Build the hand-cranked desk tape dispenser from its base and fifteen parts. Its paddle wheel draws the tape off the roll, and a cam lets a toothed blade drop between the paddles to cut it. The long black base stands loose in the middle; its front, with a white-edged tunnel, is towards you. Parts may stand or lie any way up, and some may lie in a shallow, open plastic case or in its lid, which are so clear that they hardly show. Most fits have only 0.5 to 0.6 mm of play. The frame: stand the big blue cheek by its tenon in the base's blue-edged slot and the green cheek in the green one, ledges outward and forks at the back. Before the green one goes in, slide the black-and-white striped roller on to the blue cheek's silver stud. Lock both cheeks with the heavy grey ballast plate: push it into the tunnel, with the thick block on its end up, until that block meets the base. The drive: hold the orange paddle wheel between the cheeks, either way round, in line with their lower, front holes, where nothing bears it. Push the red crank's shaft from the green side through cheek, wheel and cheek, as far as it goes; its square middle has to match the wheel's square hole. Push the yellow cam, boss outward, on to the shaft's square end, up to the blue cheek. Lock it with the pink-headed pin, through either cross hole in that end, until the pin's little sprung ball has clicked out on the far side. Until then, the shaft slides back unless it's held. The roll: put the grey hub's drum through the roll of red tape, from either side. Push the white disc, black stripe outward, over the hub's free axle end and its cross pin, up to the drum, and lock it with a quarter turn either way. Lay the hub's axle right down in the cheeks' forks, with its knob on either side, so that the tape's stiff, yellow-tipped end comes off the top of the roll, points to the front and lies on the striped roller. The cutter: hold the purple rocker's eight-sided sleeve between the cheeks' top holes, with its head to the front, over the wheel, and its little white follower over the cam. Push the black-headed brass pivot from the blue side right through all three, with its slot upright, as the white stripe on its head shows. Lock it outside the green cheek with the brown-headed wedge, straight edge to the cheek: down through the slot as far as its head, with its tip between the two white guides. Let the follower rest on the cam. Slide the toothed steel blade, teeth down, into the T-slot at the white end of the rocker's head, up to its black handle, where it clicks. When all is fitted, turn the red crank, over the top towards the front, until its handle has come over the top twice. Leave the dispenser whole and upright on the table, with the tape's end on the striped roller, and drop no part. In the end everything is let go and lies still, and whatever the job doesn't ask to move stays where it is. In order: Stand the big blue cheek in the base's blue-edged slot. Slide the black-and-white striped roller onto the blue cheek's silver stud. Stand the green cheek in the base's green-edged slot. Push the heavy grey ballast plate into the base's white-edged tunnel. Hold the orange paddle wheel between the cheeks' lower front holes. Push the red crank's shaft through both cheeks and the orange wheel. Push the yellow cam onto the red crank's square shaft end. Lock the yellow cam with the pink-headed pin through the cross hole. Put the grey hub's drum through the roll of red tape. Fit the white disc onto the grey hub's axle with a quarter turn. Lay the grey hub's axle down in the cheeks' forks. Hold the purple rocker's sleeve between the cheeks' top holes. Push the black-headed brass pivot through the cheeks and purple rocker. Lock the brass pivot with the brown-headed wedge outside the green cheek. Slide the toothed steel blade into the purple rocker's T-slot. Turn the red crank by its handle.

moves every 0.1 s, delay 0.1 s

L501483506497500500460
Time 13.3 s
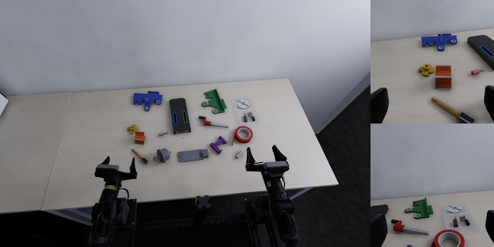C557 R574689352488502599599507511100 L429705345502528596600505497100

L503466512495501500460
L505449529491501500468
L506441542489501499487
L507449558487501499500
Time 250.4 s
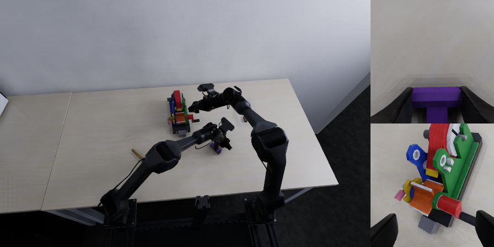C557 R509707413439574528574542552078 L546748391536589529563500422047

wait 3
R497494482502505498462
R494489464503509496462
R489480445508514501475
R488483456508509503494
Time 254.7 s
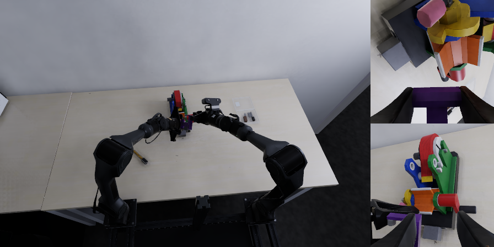C557 R511703400452558566587539530040 L493722399542575551510441580047

R491503458522519511500 L499497503
R495504465518516506500 L500498502
R497507471515514502500
R494512489509509500500
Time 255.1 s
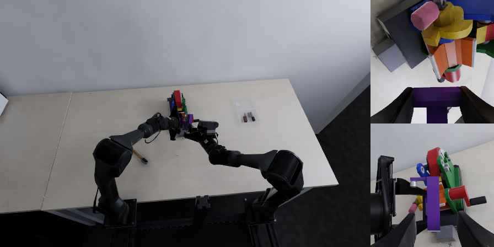C557 R506705384462534586588541523040 L492721400542574552509439579047

R493516504505506498500
R495512509502503499500
R495506506
R496502504
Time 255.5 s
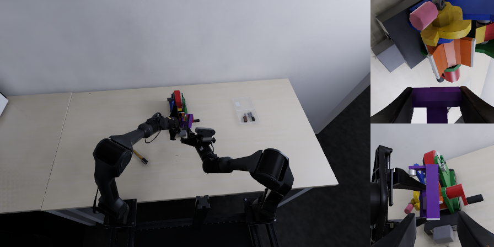C557 R505709384468531589590538520040 L492721400542574552509439579047

R497501503
R497501503
R497501502
R497501502
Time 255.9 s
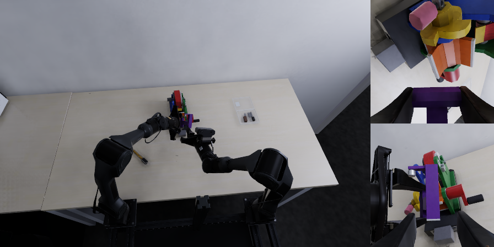C557 R505709385468531590590539519040 L492721400542574552509439579047

R498500502
hold
hold
hold
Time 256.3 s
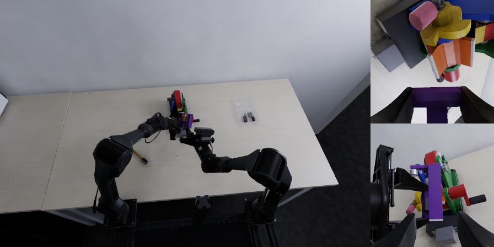C557 R504709385467530589590539520040 L492721400542574552509439579047

hold
R499503506
R498505511
R498504510501501500500
R497504509
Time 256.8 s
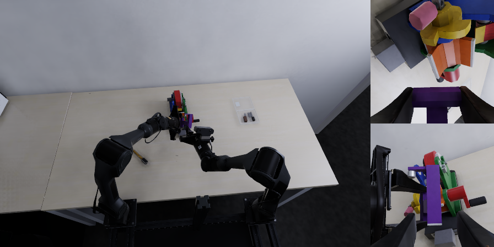C557 R504710388468530590590538519040 L492721400542574552509439579047

R497503508
R497502508
R497502508
R497502507
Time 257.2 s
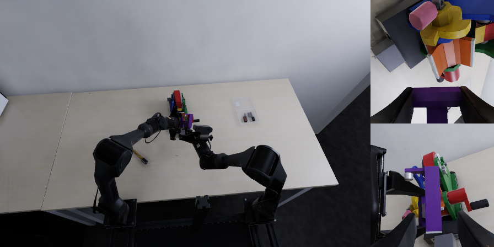C557 R503711390468529590590538519040 L492721400542574552509439579047

R498503507
R498503507
R498503504
R498502501
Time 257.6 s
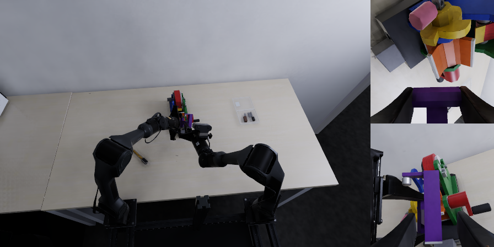C557 R502711393469528591590538519040 L492721400542574552509439579047

R499503499
R499503499
R499503499
R499503499
R499503499
R499502499
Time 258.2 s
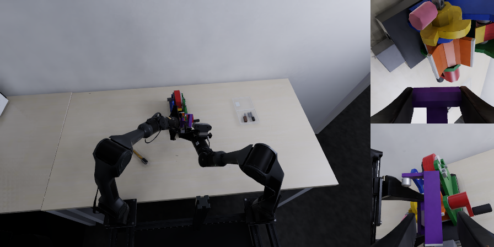C557 R502711393468529590590538519040 L492721400542574552509439579047

hold
hold
hold
hold
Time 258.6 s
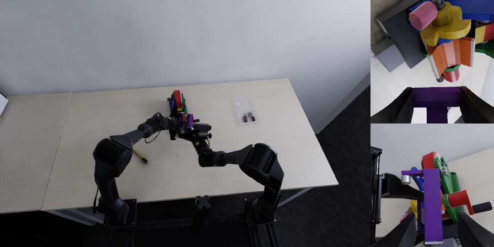C557 R502712393468529590590538519040 L492721400542574552509439579047

R500500500500500500460
R500500500500500500460
R500500500500500500474
R501500500500500500485
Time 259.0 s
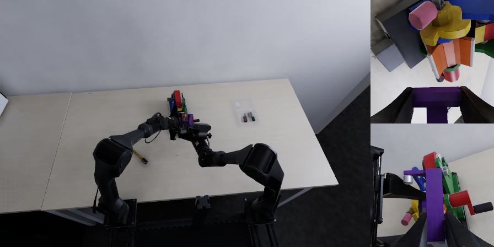C557 R502711393468529590590539520016 L492721400542574552509439579047

R501500500500500500485
R501500500500500500485
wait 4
L500501499499500500514
L500501499499500500507
L500501499500500500505
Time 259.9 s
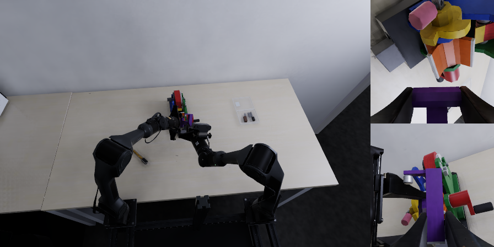C557 R502712393468530590590539519016 L492721401542574552509439579055

hold
hold
L499502499
L500502499
hold
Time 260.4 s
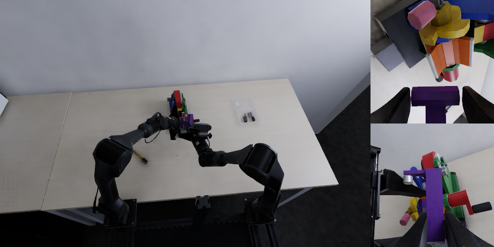C557 R502712393468530590590539519016 L492720401542574553509439579053

L499502499
hold
hold
hold
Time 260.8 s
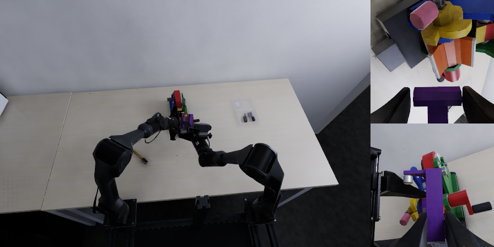C557 R502712393468530590590538519016 L492721400542574552509439579053

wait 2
R506497514501501496490 L496493495
R513495529503503493490 L493487489499501500500
R511495527503503494490 L494489490
R507495519502502496490 L496495492
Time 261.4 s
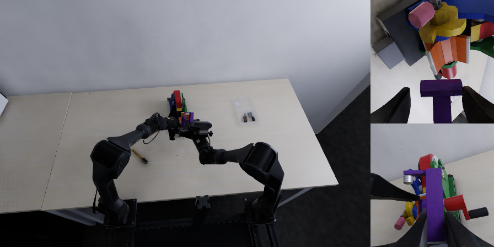C557 R504711397470530591592535519016 L491718399543573553508438578053

R502499508 L498501495
R499500504 L499503497
R499500503 L499502497
R499500503 L499502498
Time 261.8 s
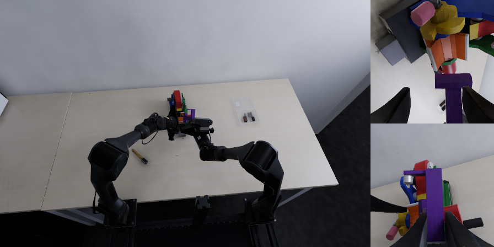C557 R505711399471529591593533519016 L491717398543574552509439579053

R500500503 L499502498
R500500502
hold
hold
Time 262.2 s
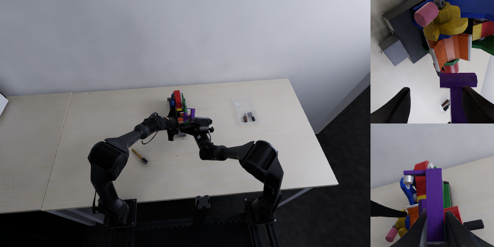C557 R505710400472529591593532519016 L490717397543574551509440579053

R501491507509495488490 L488495494501504505489
R501482514517490476490 L475490489503508509489
R499475519524486467490 L468496481505520518494
R497470520527484463490 L467505476507530525500
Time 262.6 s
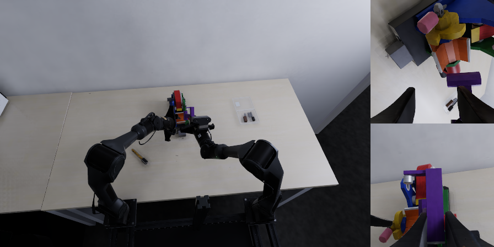C557 R505708403469526591595516528016 L486716395541576550517440578043

R493470518528483462490 L472515471507538530500
R490472516528483461490 L476520468507542531500
R487477514528484461490 L480522467506544531500
R485481512527484461490 L481522467505545530500
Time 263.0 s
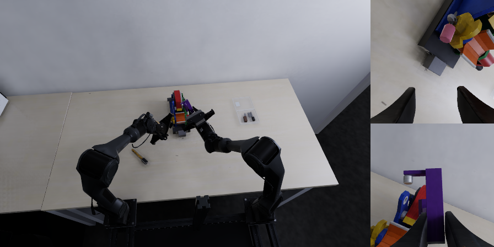C557 R502699410456513589580461545016 L475720384533586538567450554043

R480487511525484460490 L482522468504546529500
R476491511523483460490 L483521468503547529500
R476496510522484460490 L484520468503548528500
R477500509521485461490 L484519469502548527500
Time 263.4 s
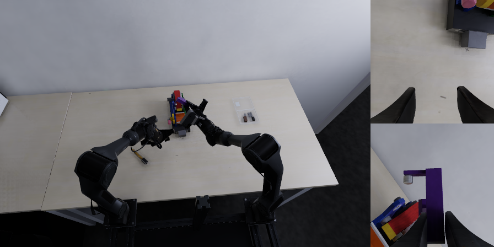C557 R495696414444511582544420541016 L469727374521594526596475511043

R483502508518487467490 L484518470500549526500
R487502507515490472490 L484516471499549526500
R492508505510494483490 L483514473498549525500
R496515503506497491490 L482513474498549525500
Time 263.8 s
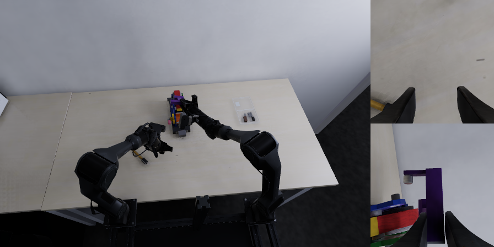C557 R490697416437516576509404528016 L463732365506598517591502459043

R498512501502499497490 L482511476497549525500
R500504500 L482510478496548525500
R500497499 L482508481496548525500
R500495499 L482506483495548525500
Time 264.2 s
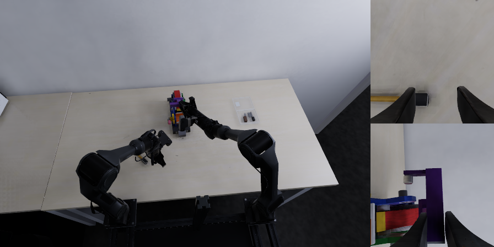C557 R490702417437518575504404527016 L457735358488598515555519419043

R500495499 L482504486494548526500
R500495499 L483502489494548526500
R500496499 L485501492494547527500
R501497499 L486501493494547528500
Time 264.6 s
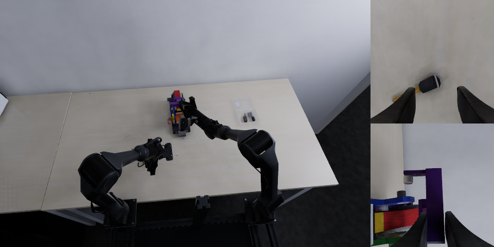C557 R490701417436517575505404526016 L452735355471593520500521402043

R501498499 L490501496494546528500
R500499499 L492502498494544529500
L495507500495538526500
R500498500 L497510500496533523500
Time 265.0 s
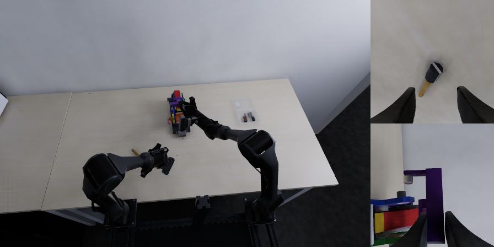C557 R490701416436517575506404526016 L451735354458585533450509414043

L495517503497522515500
L493522505498512509500
L496518504498506504500
L498511502499502502500
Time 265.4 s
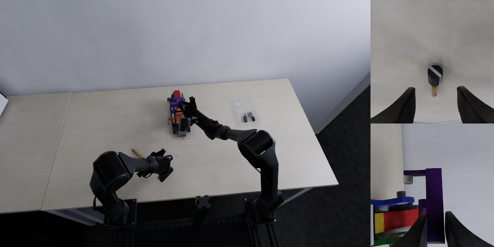C557 R490701416436517575506404527016 L449740356454580540434499425043

L499505500
L499504499
L499504498
L499504498
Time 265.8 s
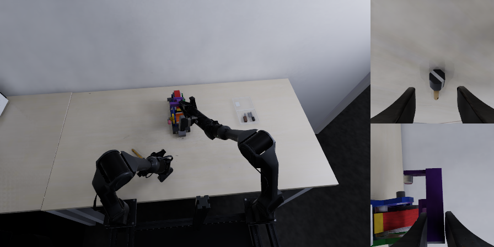C557 R490701416436517575506404526016 L449741356454580540433499425043

L499503499
hold
hold
hold
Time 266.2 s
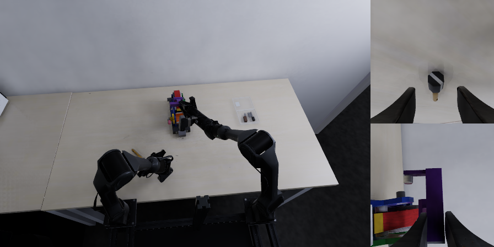C557 R490701416436517575506404526016 L449741356454580539434498425043

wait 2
L497504502499500499500
L495507504
L495507504
L496507504
L496506504
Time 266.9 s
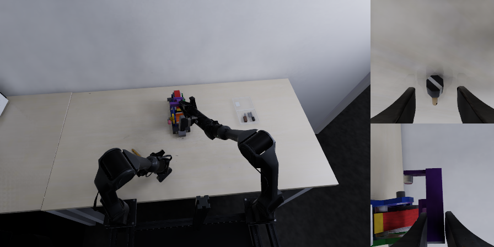C557 R490701416436517575506404526016 L448744357454580538433498426043

L496507504
L496507504
L497505503
L497504503
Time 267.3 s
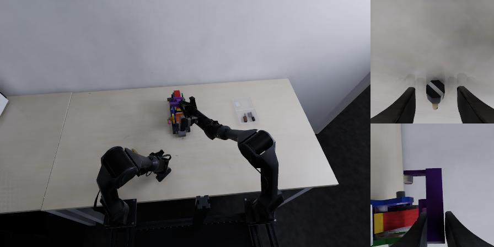C557 R490701416436517575506404526016 L446746358455580538433498426043

L496505503
L497504503
L498502502
hold
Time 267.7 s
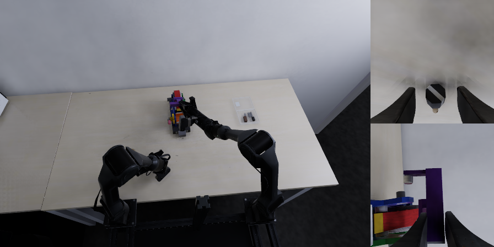C557 R490701416436517575506404526016 L446747358455580538433498426043

hold
hold
L500500500500499500460
L500500500500500500460
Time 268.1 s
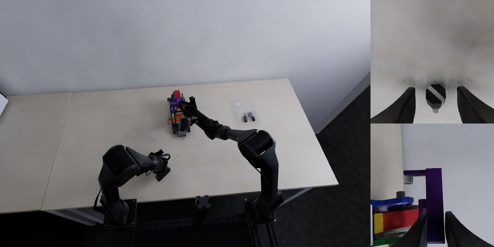C557 R490701416436517575506404526016 L446747358455580538433498426028

L500500500500500500472
L500499500500500500482
L500500500500500500482
L500500500500500500482
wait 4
L500490500
L500481500
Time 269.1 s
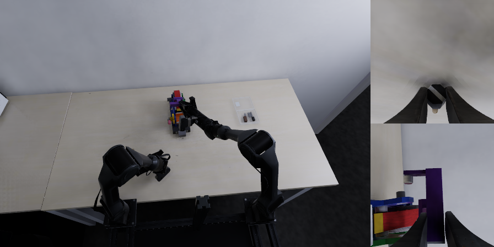C557 R490701416436517575506404526016 L446747358455580539433498426019

L502468503501496497490
L504459506503491495490
L509460507504480486490
L512464506505471480490
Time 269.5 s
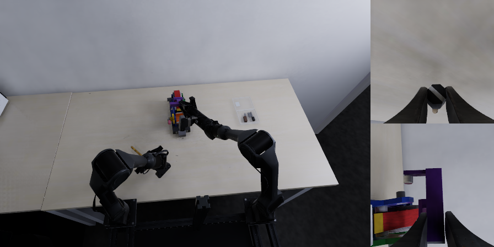C557 R490701416436517575506404526016 L447736360457582537439504421019

L513473505504463474490
L514480504503459472490
L515485505502457472490
L516487505501456472490
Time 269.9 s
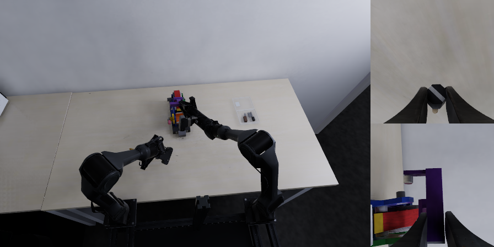C557 R490701416436517575506404526016 L451730362469592525482520404019

L516488507500455472490
L517489508499455472490
L518489510498455473490
L518489512497455473490
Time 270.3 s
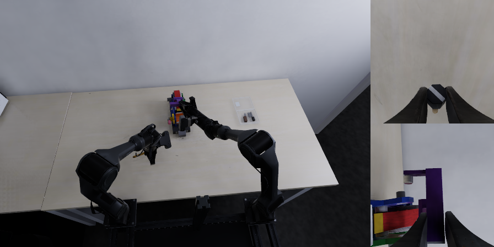C557 R490701416436517575506404526016 L455728365487598514536518408019

L518490516495455473490
L517490518494455473490
L517489521493455473490
L517488523493455473490
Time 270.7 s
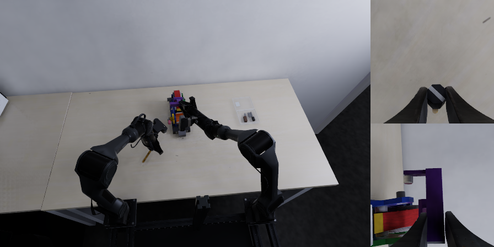C557 R490701416436517575506404526016 L458726370509599508578498438019

L515487527492455473490
L514486531492456473490
L511484535492456472490
L509482538492457471490
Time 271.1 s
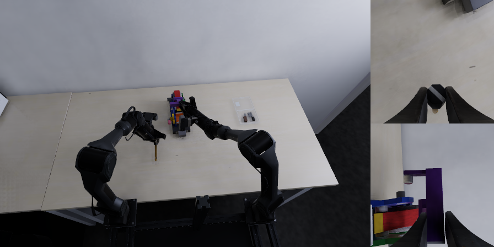C557 R490701416436517575506404526016 L461723378532594509594470484019

L505481543492457470490
L501479548493457470490
L496479552493457470490
L491478555494457470490
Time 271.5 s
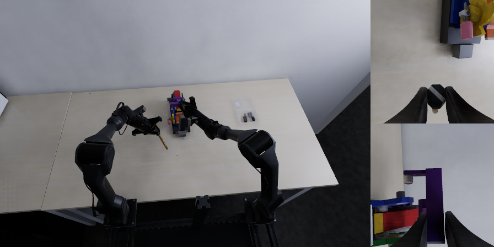C557 R490701416436517575506404526016 L461720390552583520577444531019

L485479557494457469490
L479480559495457469490
L474484559496458470490
L470487559497459471490
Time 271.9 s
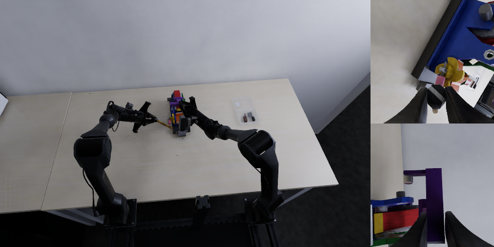C557 R490701416436517575506404526016 L454717407561567542533430563019

L477495551498465476490
L485501544498470480490
L501501530500481487490
L516498519501490493490
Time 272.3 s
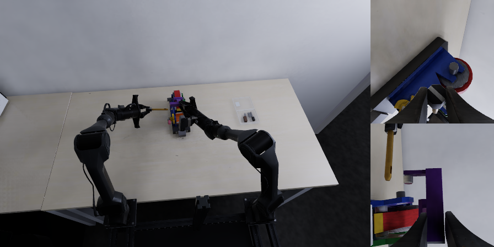C557 R490701416436517575506404526016 L447719420556557560496430571019

L518494510502497497490
L513493506
L506492504
L502492505
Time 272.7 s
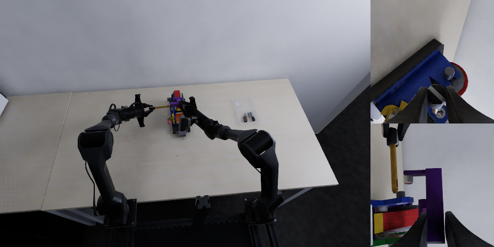C557 R490701416436517575506404526016 L451720422555556562490431571019

L502492505
L502491505
L502492504
L502494503
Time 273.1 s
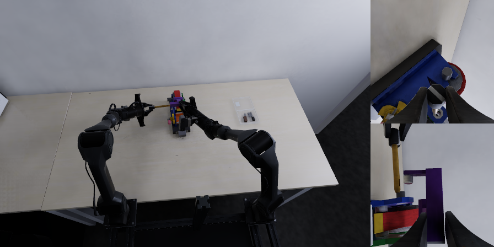C557 R490701416436517575506404526016 L451719423555555563488430571019

L502496501
L501497500
hold
hold
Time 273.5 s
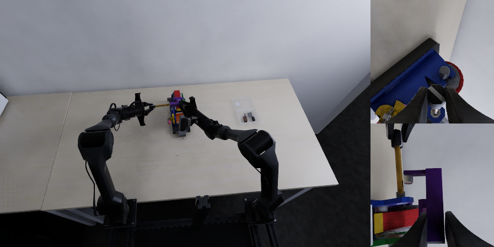C557 R490701416436517575506404526016 L451719423555554563488430570019

hold
hold
hold
hold
hold
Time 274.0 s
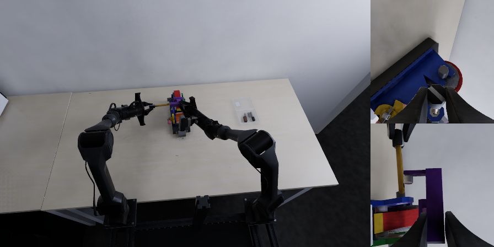C557 R490701416436517575506404526016 L451718423555554564489429570019

hold
R500503500
R501505501
R501508501
R501511501
R502512501
R504512501
